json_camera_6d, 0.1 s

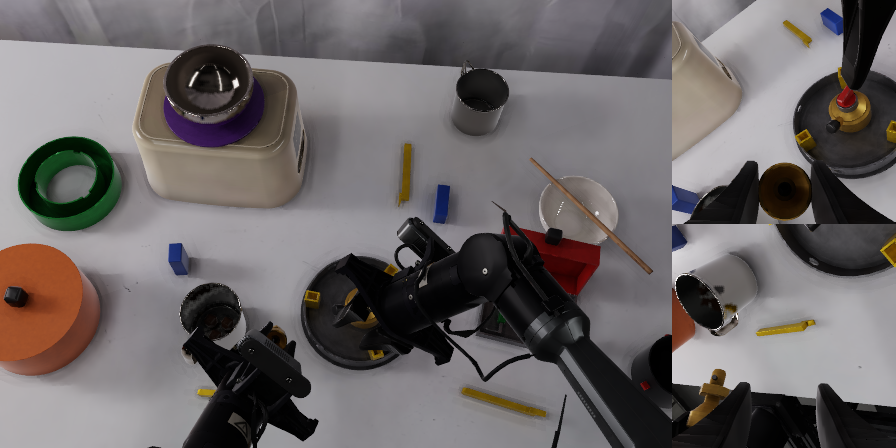R 24 121 821, -59 38 71, 71 66 24, 35. L -69 135 799, 27 -47 84, 75 65 12, 27. Camera 981, 0 -44 -90
{"right": {"position": [0.024, 0.121, 0.821], "rotation": [0.380, -0.646, 0.662, 0.708, 0.663, 0.241], "gripper": 0.035}, "left": {"position": [-0.069, 0.135, 0.799], "rotation": [0.601, -0.603, -0.525, 0.753, 0.647, 0.119], "gripper": 0.027}}

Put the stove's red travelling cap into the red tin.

{"right": {"position": [0.028, 0.115, 0.840], "rotation": [0.339, -0.748, 0.570, 0.790, 0.556, 0.259], "gripper": 0.036}, "left": {"position": [-0.108, 0.124, 0.795], "rotation": [0.533, -0.709, -0.461, 0.821, 0.566, 0.079], "gripper": 0.000}}
